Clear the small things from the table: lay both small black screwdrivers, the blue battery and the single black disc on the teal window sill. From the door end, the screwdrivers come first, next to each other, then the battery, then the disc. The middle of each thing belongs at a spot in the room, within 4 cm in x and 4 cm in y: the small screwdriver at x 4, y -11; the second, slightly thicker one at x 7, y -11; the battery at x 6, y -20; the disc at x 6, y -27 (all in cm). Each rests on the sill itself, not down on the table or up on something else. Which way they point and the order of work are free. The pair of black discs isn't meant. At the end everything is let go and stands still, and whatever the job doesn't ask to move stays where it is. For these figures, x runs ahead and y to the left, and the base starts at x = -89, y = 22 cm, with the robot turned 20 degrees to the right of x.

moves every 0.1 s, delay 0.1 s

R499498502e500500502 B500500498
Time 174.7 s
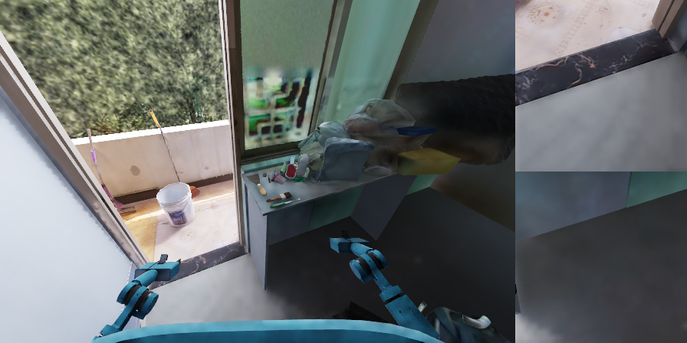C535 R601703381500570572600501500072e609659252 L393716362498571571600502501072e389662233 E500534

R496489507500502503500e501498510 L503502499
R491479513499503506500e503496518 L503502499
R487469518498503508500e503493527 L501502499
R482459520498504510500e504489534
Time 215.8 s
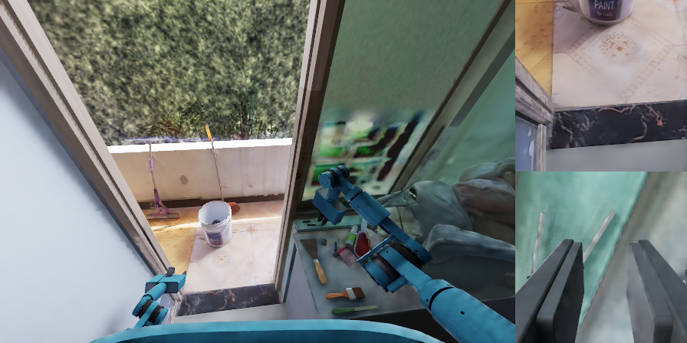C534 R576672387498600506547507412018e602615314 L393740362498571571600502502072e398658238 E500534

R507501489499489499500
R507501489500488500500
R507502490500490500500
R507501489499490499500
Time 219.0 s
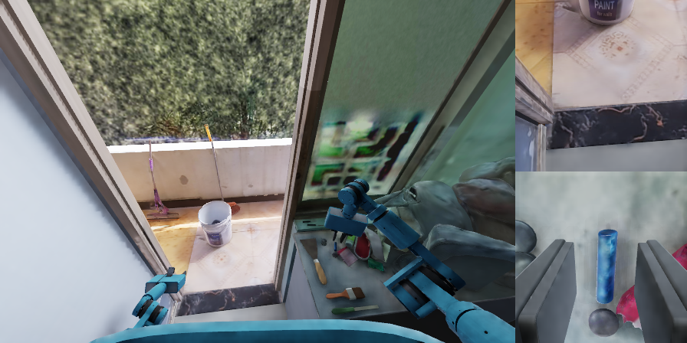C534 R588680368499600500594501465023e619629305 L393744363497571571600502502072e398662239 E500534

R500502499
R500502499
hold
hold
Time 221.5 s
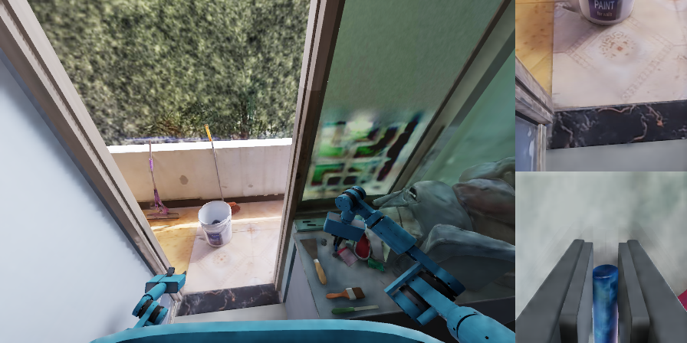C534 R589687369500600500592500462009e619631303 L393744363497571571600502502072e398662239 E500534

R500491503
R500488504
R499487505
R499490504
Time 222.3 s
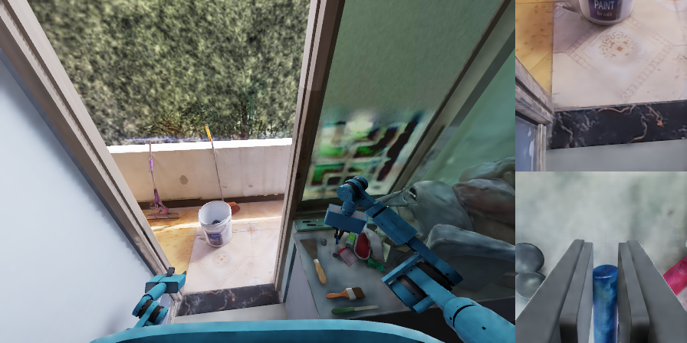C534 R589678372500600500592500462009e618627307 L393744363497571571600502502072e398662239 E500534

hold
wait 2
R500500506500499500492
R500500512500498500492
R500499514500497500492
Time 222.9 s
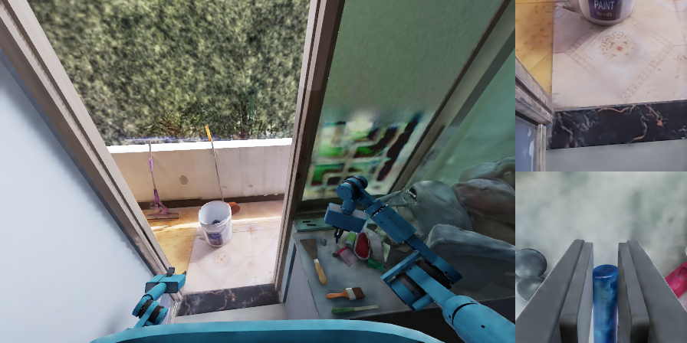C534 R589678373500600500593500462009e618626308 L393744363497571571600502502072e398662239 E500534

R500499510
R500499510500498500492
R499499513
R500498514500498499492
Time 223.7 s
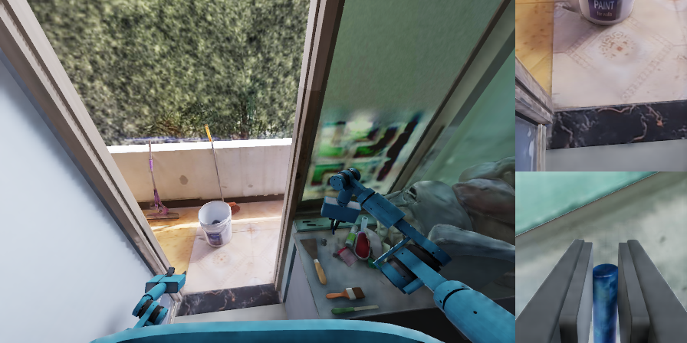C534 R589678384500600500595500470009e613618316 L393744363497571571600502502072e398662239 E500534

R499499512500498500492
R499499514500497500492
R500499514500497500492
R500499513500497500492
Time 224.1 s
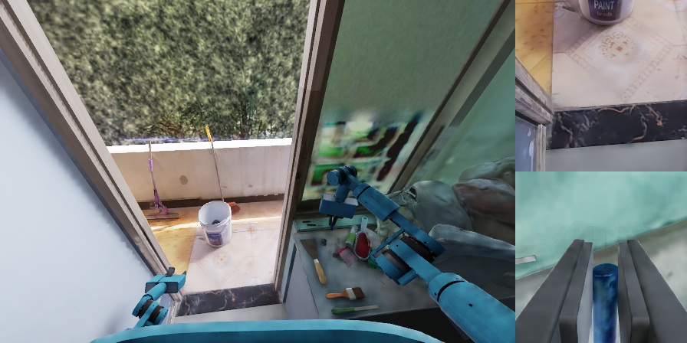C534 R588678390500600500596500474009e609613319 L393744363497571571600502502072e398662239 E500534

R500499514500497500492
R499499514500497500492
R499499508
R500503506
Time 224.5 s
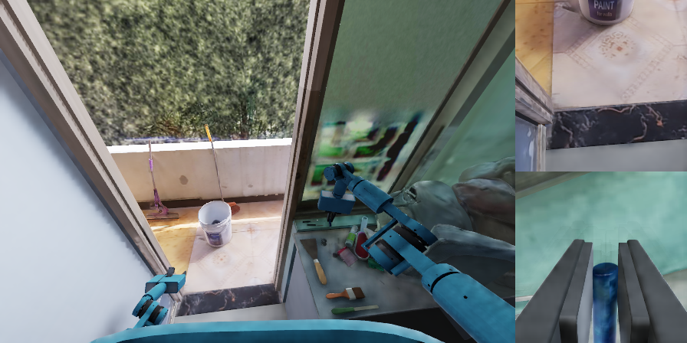C534 R588678396500600500598500478009e603607323 L393744363497571571600502502072e398662239 E500534

R500507509
R499506509
R499504506
R500505503
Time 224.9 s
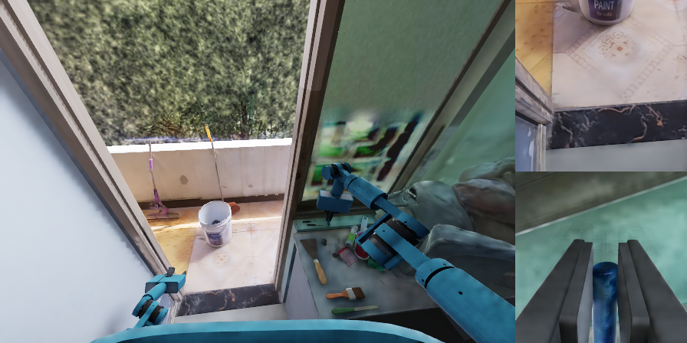C534 R588681399500600500598500478009e598603325 L393744363497571571600502502072e398662239 E500534

R500508501
R499506500
R500503499
hold
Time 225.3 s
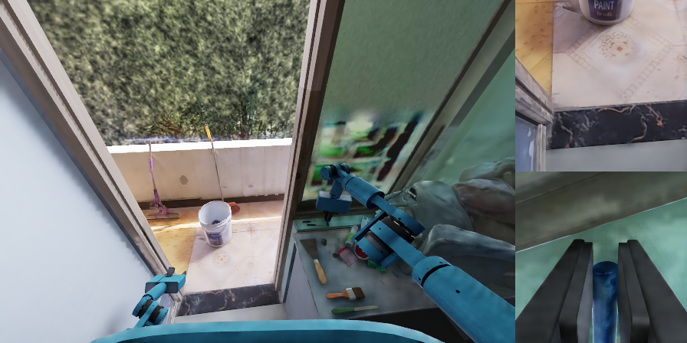C534 R588683400500600500598500478009e595601325 L393744363497571571600502502072e398662239 E500534

R500500500500499500528
R500500500500499500528
R500500500500500500519
hold
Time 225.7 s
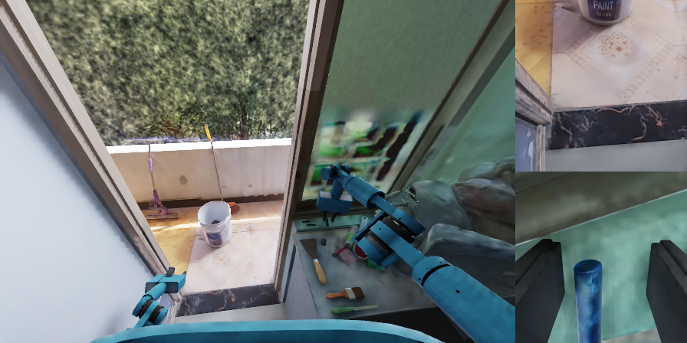C534 R589683400501600500598499479034e595601325 L393744363497571571600502502072e398662239 E500534

hold
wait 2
R499494500
R500488500
R501488500
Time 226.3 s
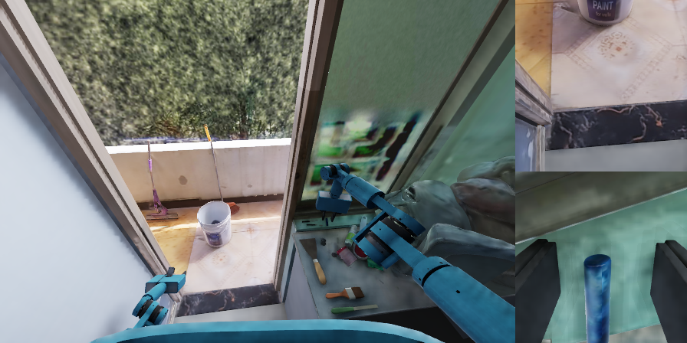C534 R587682400500600500598500479036e596602325 L393744363497571571600502502072e398662239 E500534

R501488498
R500487496
R501489497
R501495499
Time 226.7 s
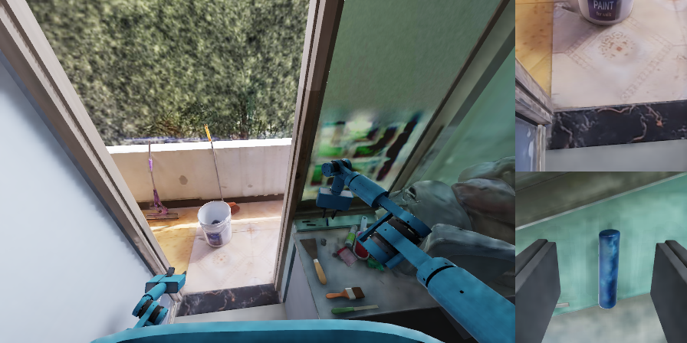C534 R587676399500600500598500479036e600602325 L393744363497571571600502502072e398662239 E500534

hold
hold
hold
R499500494500505500500
R498500488500510500500
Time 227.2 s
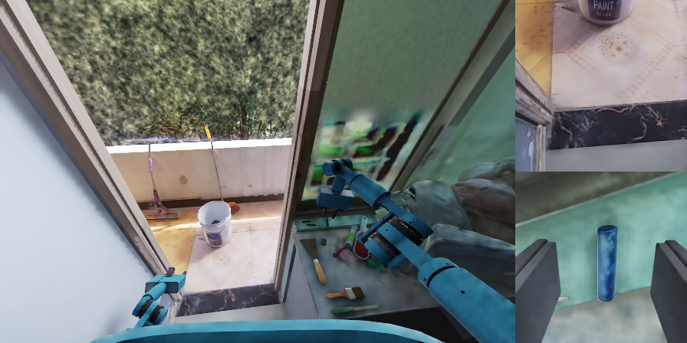C534 R587675398500600500597500477036e601603324 L393744363497571571600502502072e398662239 E500534

R499501488500510500500
R499501488500510500500
R498501487500510500500
R499502487500511500500
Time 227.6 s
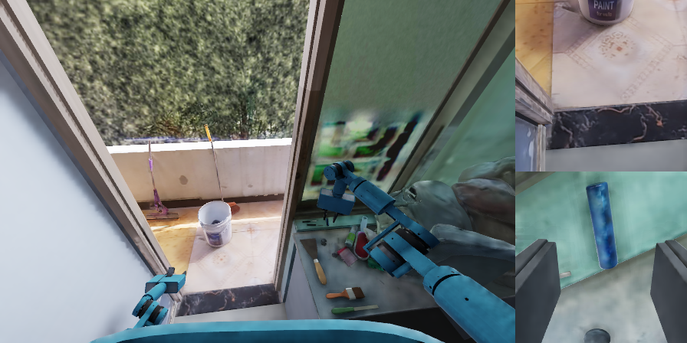C534 R586675393500600500592500462036e606610321 L393744363497571571600502502072e398662239 E500534

R499502487500511500500
R498501487500511500500
R498501487500511500500
R498501486500511500500
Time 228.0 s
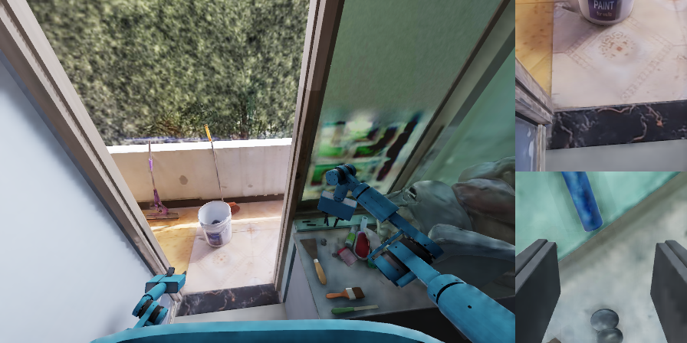C534 R585676387500600500584500446036e609615318 L393744363497571571600502502072e398662239 E500534

R498501486500511501500
R498502487500511501500
R499502487500511500500e497514491
R499501486500511500500e496514491
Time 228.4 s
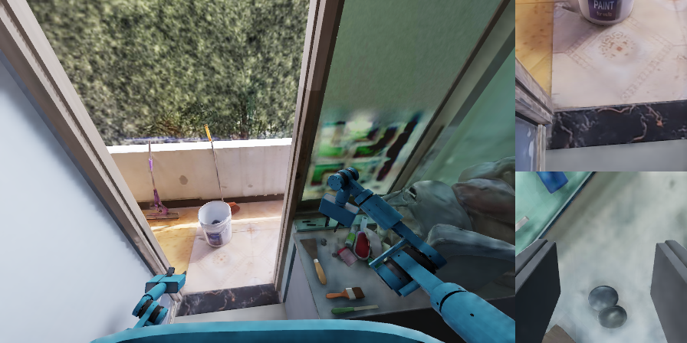C534 R586676381500600500573500431036e610621314 L393744363497571571600502502072e398662239 E500534

R497501486500511500500
R497501487500511500500
R497501487500511500500
R498501486500511500500
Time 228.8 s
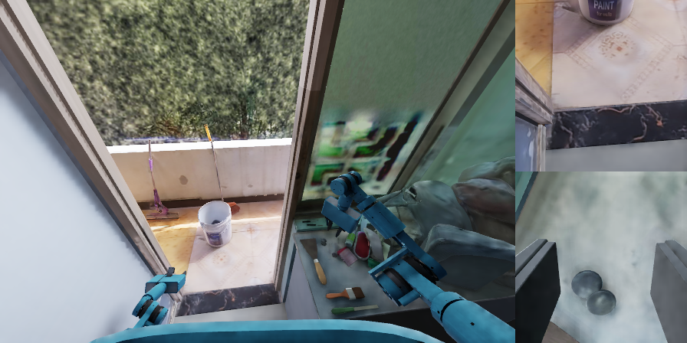C534 R585676375500600500559500419036e610626310 L393744363497571571600502502072e398662239 E500534

R498501486500511500500
R497501487500511500500
R497501487500511501500
R498501487500511501500
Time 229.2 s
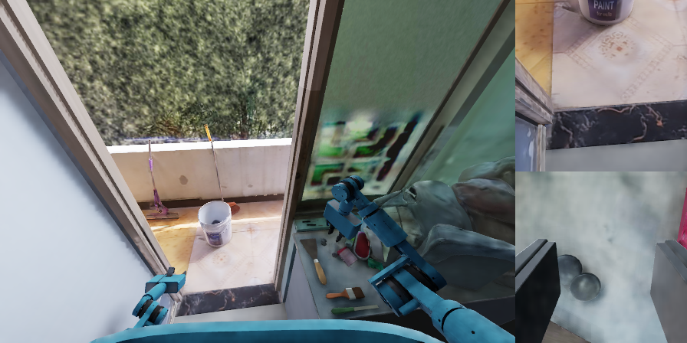C534 R584677369500600500543500410036e609631306 L393744363497571571600502502072e398662239 E500534

R498501487500511500500
R497501488500510500500
R498501492500506500500
R499501493500505500500
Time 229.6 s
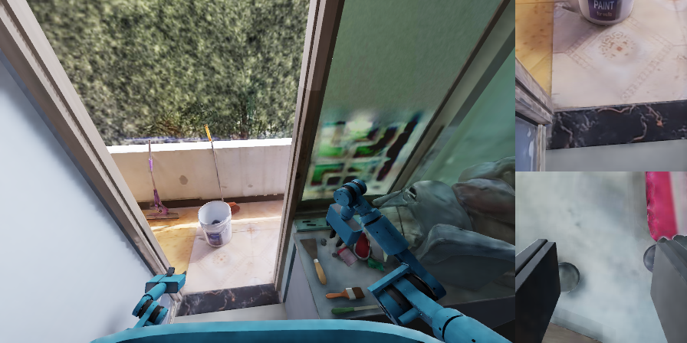C534 R584677364500600500529500404036e608635302 L393744363497571571600502502072e398662239 E500534

R499500491500507500500
R498500491500507500500
R498501492500506500500
R498501493500506500500
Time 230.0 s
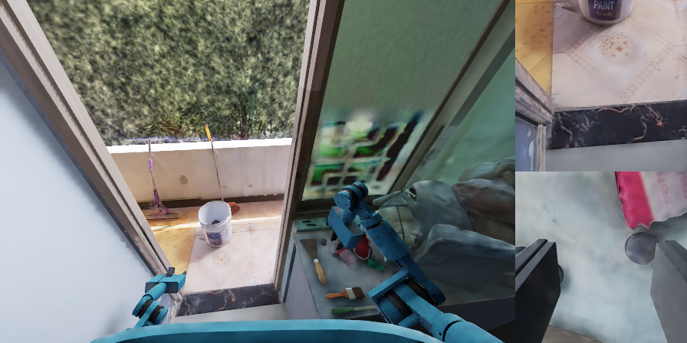C534 R583677361500600500519500402036e607637300 L393744363497571571600502502072e398662239 E500534

R499500497500503500500
R499500497500503500500
R499501495500506500500
R499501495500506501500
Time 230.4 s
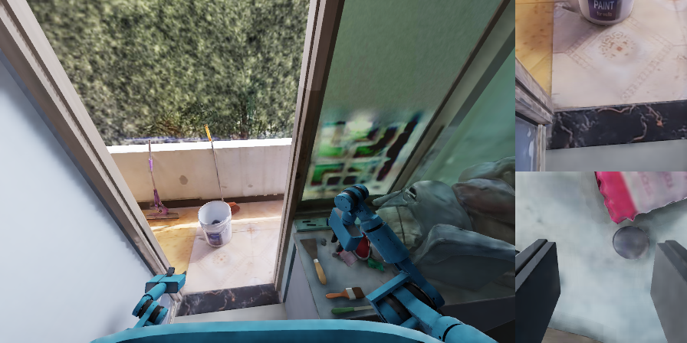C534 R583677359501600500511500401036e606639298 L393744363497571571600502502072e398662239 E500534

R499501495500505501500
R499501496500504500500
R499500496500504500500
R500500497500503500500
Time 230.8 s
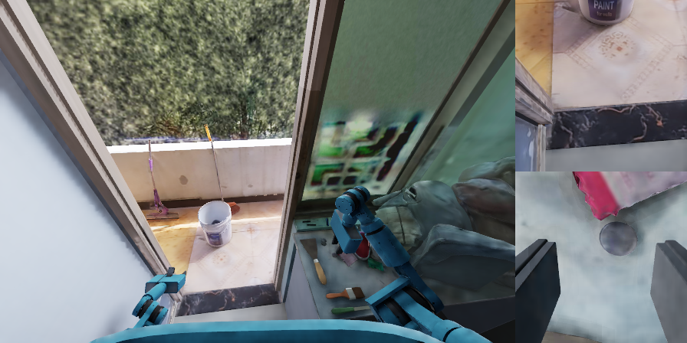C534 R583678357500600500504500400036e605640297 L393744363497571571600502502072e398662239 E500534

R500501498
R499502499
R499503499
R500502499
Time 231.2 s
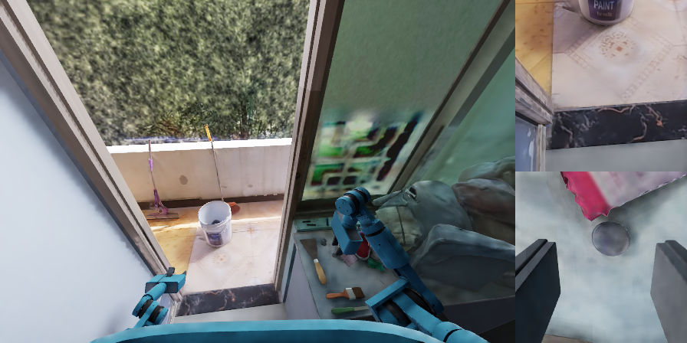C534 R583678356500600500502500400036e605641296 L393744363497571571600502502072e398662239 E500534

R500502499
R500502499
R500502499
R500502499
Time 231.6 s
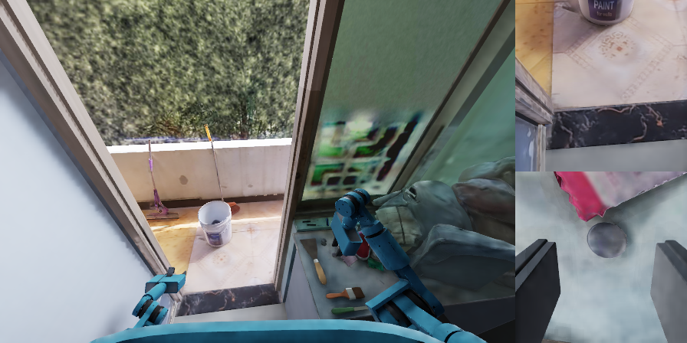C534 R583679355500600500502500400036e605641295 L393744363497571571600502502072e398662239 E500534

R500502499
R500502499
R500502499
R500502499
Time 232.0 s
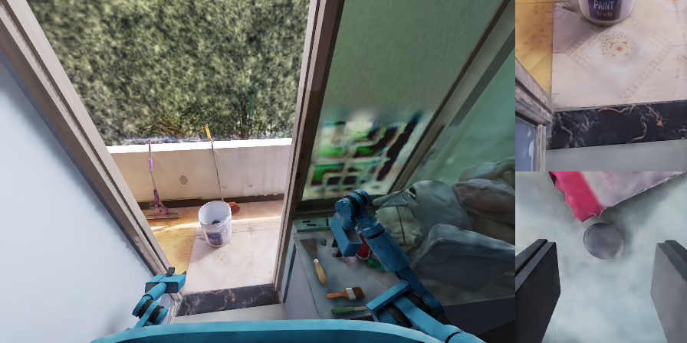C534 R582680355500600500502500400036e605642295 L393744363497571571600502502072e398662239 E500534

hold
hold
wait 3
R498505501
R498511502
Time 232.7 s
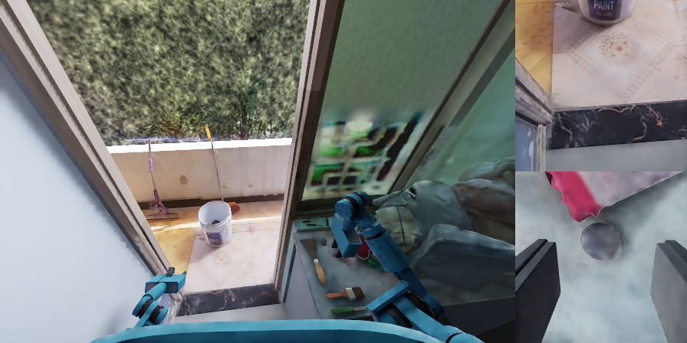C534 R582681355500600500502500400036e605642294 L393744363497571571600502502072e398662239 E500534

R499509501
R499509500
R499511500
R500510499
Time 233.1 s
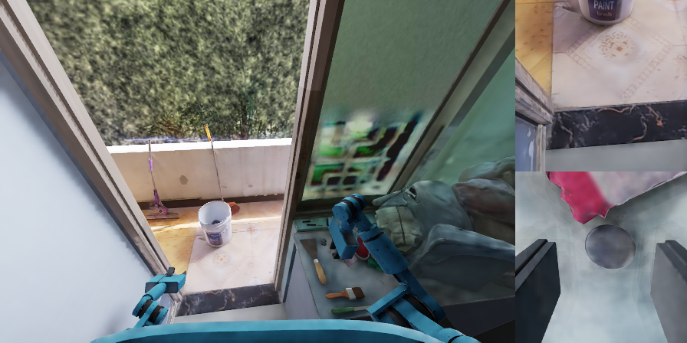C534 R582685356499600501501501400036e605643293 L393744363497571571600502502072e398662239 E500534

R500509500
R500506500
R501502499
R501500500500500500495
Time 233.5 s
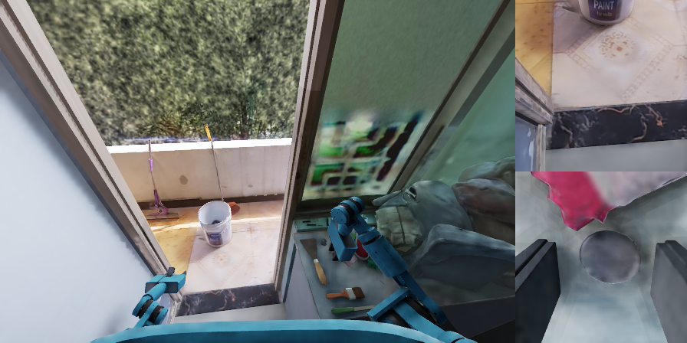C534 R581688355499600500501500400036e605644292 L393744363497571571600502502072e398662239 E500534

R500500500500500500495
R500500500500500500494
R500500500500500500494
R500500500500500500494
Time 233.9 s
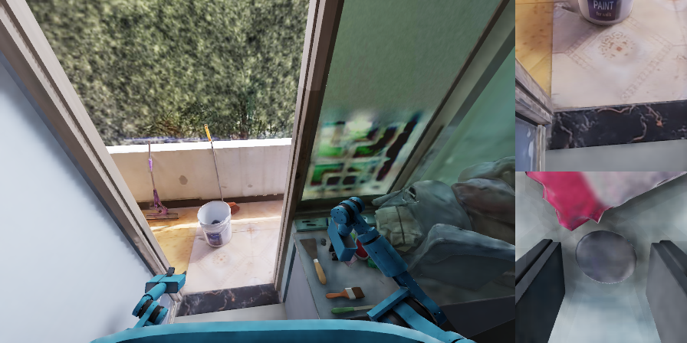C534 R581688355499600500502500400031e605644292 L393744363497571571600502502072e398662239 E500534

R501500500500500499494
R500499500500500500494
R500499500500500500494
R500500500500500500494
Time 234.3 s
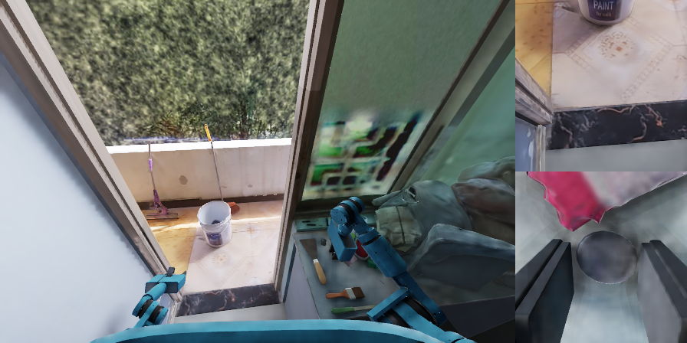C534 R581688355500600500502500400024e605644292 L393744363497571571600502502072e398662239 E500534

R500500500500500500494
R500499500500500500494
R500499500500500500494
R500500500500500500495
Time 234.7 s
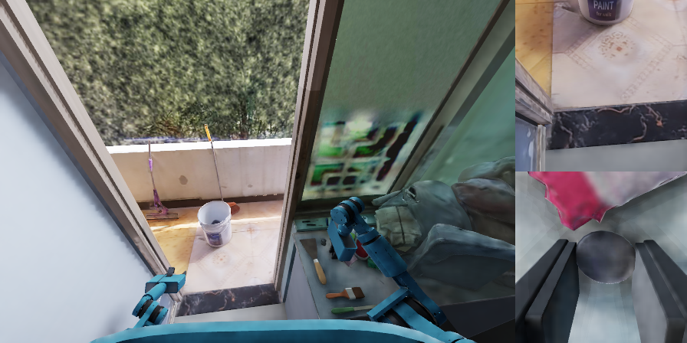C534 R581688355500600501502501400021e605644292 L393744363497571571600502502072e398662239 E500534

R500500500500500500507
R497497500
R493494500
R495490502
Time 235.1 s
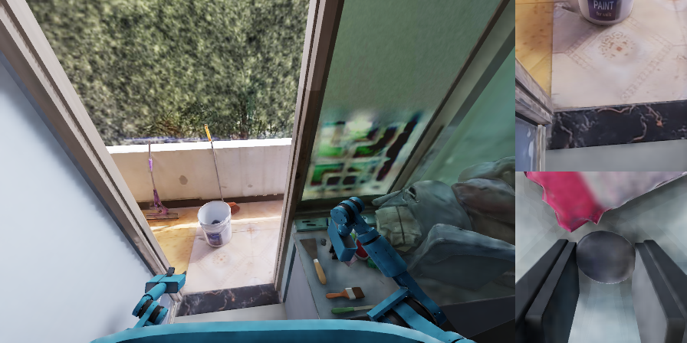C534 R581688355500600500501500400021e604644292 L393744363497571571600502502072e398662239 E500534

R498488504
R500487504
R500489503
R500488504
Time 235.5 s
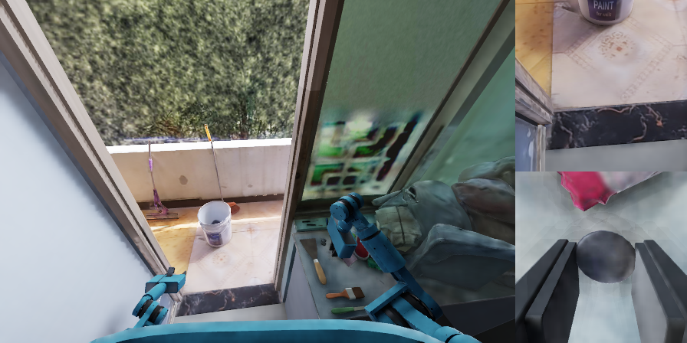C534 R580684356500600500502500400021e603642294 L393744363497571571600502502072e398662239 E500534

R501487504
R502487504
R501492503
R500498501
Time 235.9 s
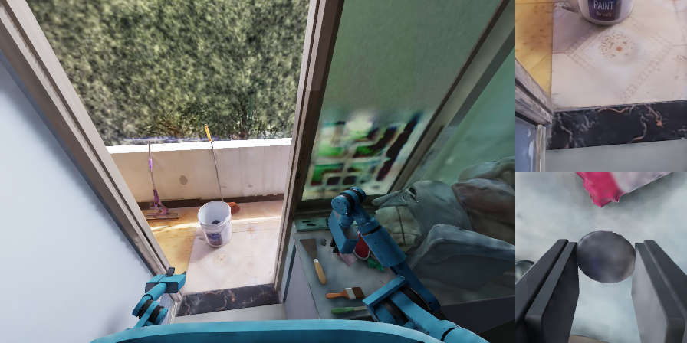C534 R581679357500600500502500400021e603640297 L393744363497571571600502502072e398662239 E500534

hold
hold
R503499506500497500500
R506499511500493500500
R507499512500493500500
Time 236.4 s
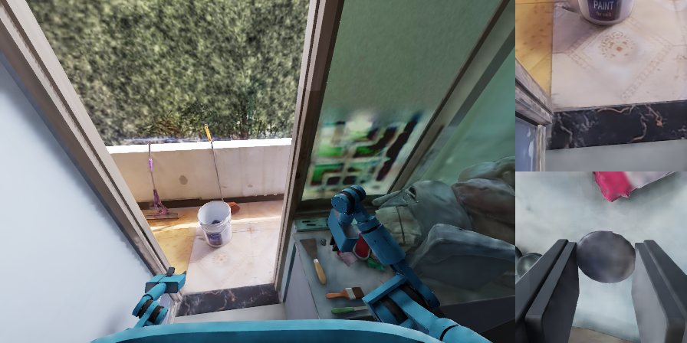C534 R581678359500600500505500400021e603639298 L393744363497571571600502502072e398662239 E500534

R507499510500494500500
R507499510500494500500
R507500511500493500500
R507500512500493500500
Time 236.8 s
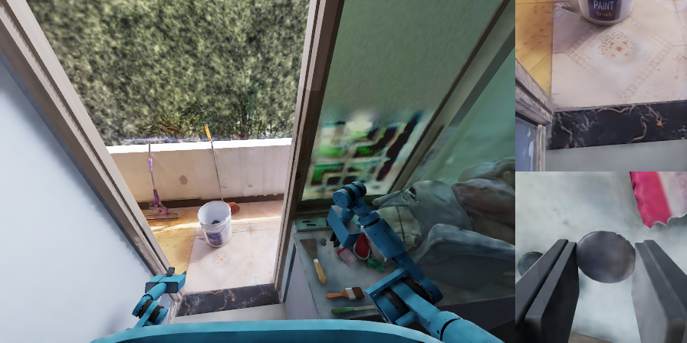C534 R583678364499600500516500401021e606636301 L393744363497571571600502502072e398662239 E500534

R507499512500493499500
R507499511500493499500
R507499511500493500500
R507499511500493500500
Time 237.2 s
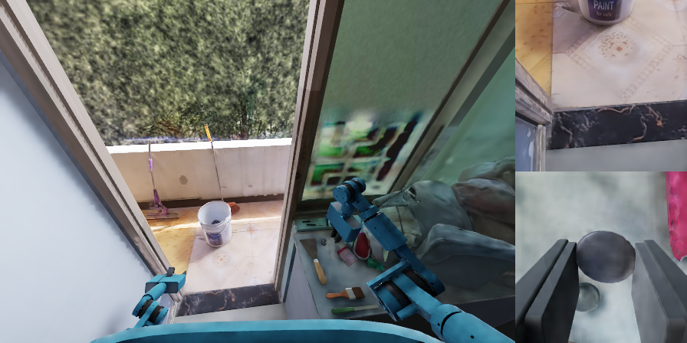C534 R586678369500600500527500404021e608632305 L393744363497571571600502502072e398662239 E500534

R507500512500493500500
R508500512500493500500
R507499511500493500500
R507499511500493500500
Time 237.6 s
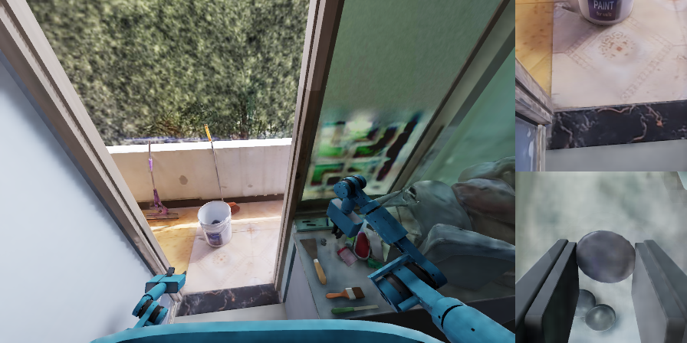C534 R589678374499600500538500408021e610629308 L393744363497571571600502502072e398662239 E500534

R507499511500493500500
R507499511500493500500
R508499512500493500500
R507499511500493499500
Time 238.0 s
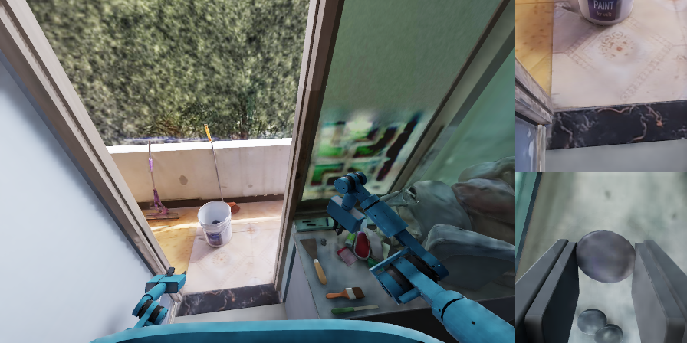C534 R591678379499600500549500413021e611625311 L393744363497571571600502502072e398662239 E500534

R507499511500493499500
R507499512500493500500
R507499512500493500500
R507499512500493500500
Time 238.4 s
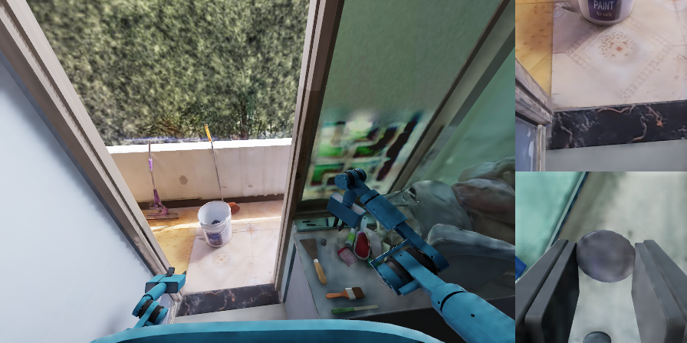C534 R594678384500600500558500419021e612620314 L393744363497571571600502502072e398662239 E500534

R507499511500494500500
R507499511500493500500
R506500511500492500500
R507500512500492500500
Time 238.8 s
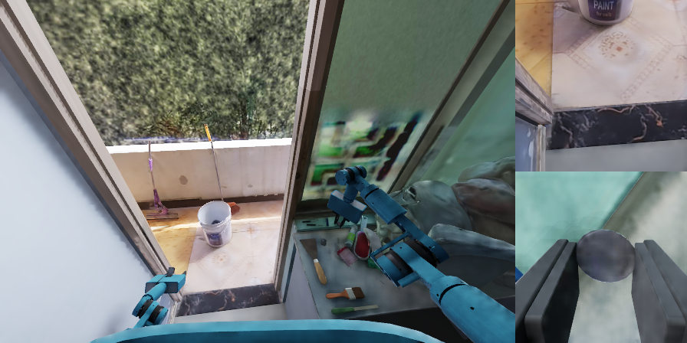C534 R597678389500600500567500426021e611616317 L393744363497571571600502502072e398662239 E500534

R507500512500492500500
R506499509500495500500
R504502507500497500500
R505506509500497500500
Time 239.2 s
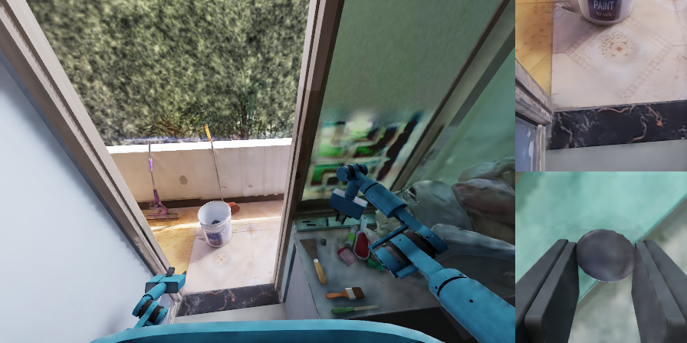C534 R601679394500600500574500433021e610611320 L393744363497571571600502502072e398662239 E500534

R505506509500497500500
R504503506
R502506503
R500509501
